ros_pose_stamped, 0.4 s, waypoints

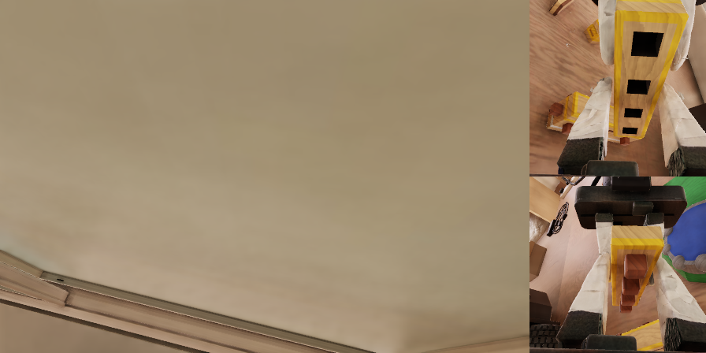R 168 -34 177, -11 97 -23, 68 -9 -73, 31. L 149 -14 156, -25 -96 -14, -68 7 73, 31. Camera 521 97 952, -45 -9 -89, -19 98 0
right_pose: {position: {x: 0.1678, y: -0.0342, z: 0.1767}, orientation: {x: -0.714, y: -0.321, z: -0.187, w: 0.593}}
right_gripper: {position: 0.0310}
left_pose: {position: {x: 0.1485, y: -0.0138, z: 0.1563}, orientation: {x: 0.663, y: -0.362, z: 0.158, w: 0.636}}
left_gripper: {position: 0.0310}

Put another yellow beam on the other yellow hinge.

right_pose: {position: {x: 0.1678, y: -0.0340, z: 0.1764}, orientation: {x: -0.714, y: -0.320, z: -0.187, w: 0.593}}
right_gripper: {position: 0.0000}
left_pose: {position: {x: 0.1484, y: -0.0135, z: 0.1563}, orientation: {x: 0.663, y: -0.362, z: 0.158, w: 0.636}}
left_gripper: {position: 0.0498}
